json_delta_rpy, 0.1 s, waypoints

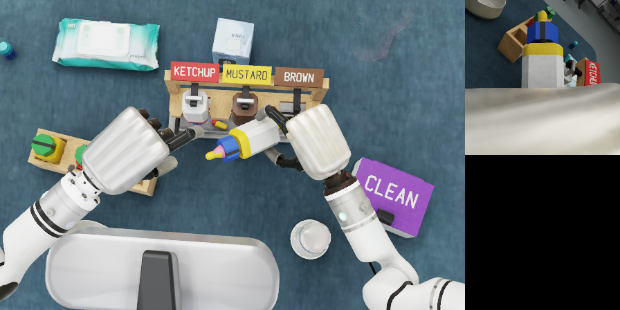R 414 -20 207, 9 87 -49, 77 24 58, 43, tips -19 92 125, -34 133 145, -32 81 87, -42 81 67, -56 83 55. L 359 101 327, 21 -65 -73, 50 -57 66, 58, tips -2 86 130, 12 140 147, 18 80 84, 35 78 77, 50 82 63. Camera 205 21 1124, 18 1 -98, 5 -100 0

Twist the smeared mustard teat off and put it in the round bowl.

{"right": {"position": {"x": -8.3, "y": 31.2, "z": 17.1}, "rotation": {"roll": 16.9, "pitch": 11.8, "yaw": 2.0}, "grip": 0.00, "thumb": {"thumb_x": 0.0, "thumb_y": -0.1, "thumb_z": 0.1}, "index": {"index_x": 0.0, "index_y": -0.2, "index_z": 0.0}}, "left": {"position": {"x": -0.5, "y": -0.1, "z": -0.6}, "rotation": {"roll": 0.2, "pitch": 0.0, "yaw": 0.0}, "grip": 0.54, "thumb": {"thumb_x": 0.1, "thumb_y": -0.6, "thumb_z": 0.5}, "index": {"index_x": -0.1, "index_y": 0.9, "index_z": 0.0}}}
